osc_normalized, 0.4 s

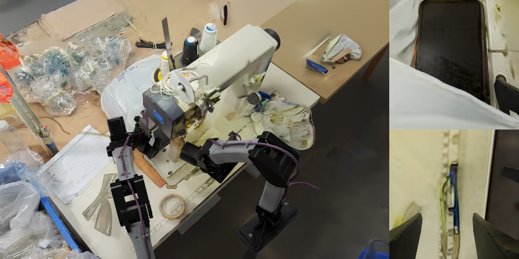R 252 -216 32, 14 -56 -82, -99 -13 -8, 50. L 500 -106 54, 6 -88 -47, -100 -4 -5, 86. Camera -175 246 1255, 42 -35 -84, -63 -77 0

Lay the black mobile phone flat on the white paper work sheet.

[-0.004, 0.001, -0.075, 0.000, 0.000, 0.000, -0.15, 0.000, -0.001, -0.042, 0.000, 0.000, 0.000, -1.00]
